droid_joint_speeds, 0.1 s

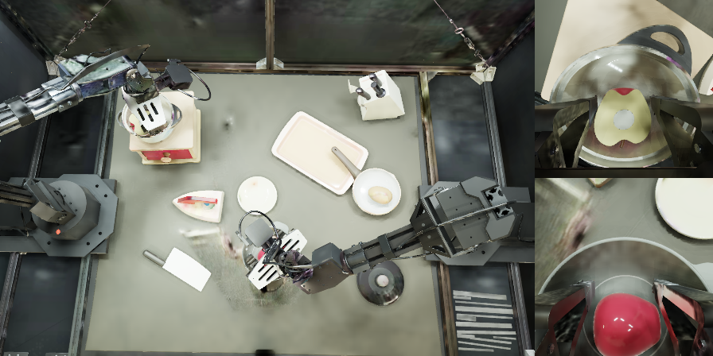R joints 21 27 13 131 -45 -79, -70 11 21, 39 41 -83, 71 -70 -2, 53. L joints 43 -10 29 2 73 14, 204 275 137, -2 3 -100, -85 -52 0, 54. Camera -186 -8 1001, 28 1 -96, 2 -100 0

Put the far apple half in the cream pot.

[-0.01, -0.15, -0.13, 0.21, -0.19, -0.32, 0.00, 0.04, -0.11, 0.04, 0.00, 0.06, 0.05, 0.00]
